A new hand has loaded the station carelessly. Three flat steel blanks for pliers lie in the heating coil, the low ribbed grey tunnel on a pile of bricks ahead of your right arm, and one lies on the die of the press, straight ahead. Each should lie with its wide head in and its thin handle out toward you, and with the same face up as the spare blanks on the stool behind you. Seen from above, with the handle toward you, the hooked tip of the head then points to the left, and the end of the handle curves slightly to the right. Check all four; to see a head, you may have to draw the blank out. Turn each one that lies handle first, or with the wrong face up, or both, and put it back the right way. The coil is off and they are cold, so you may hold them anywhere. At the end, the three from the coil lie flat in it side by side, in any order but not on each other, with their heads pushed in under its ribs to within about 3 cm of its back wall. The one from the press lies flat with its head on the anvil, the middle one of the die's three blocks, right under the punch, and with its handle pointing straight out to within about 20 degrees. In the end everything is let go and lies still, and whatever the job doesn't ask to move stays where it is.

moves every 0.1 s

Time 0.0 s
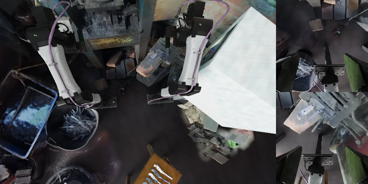C579 R559649349494590544599502510087 L422646336495588547599500510087

L506496519514515515467
L512491537527531530467
L525489541537542543471
L528478542544545549490
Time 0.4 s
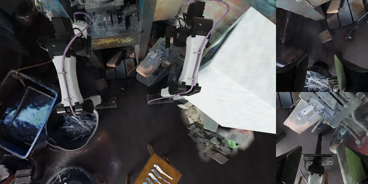C579 R559649349494590544599502510087 L432653341496578562595523478048

L531474540547541552494
L531473540547537553500
L531474537546529552500
L530471533546523549500
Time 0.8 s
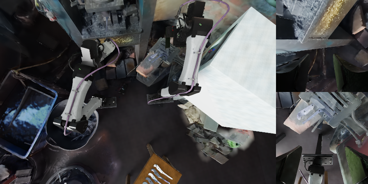C579 R559649349494590544599502510087 L445658347502553585560567457046

L527468528545517544500
L525465523545513540500
L522467520540510534500
L520471517536508529500
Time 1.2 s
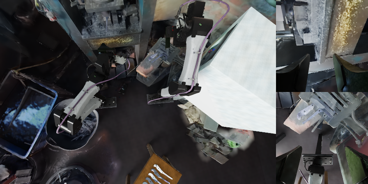C579 R559649349494590544599502510087 L457663354510524597511596475046

L514470522527504519500
L509471525519502512500
L503462526514500504500
L500458526512499500500
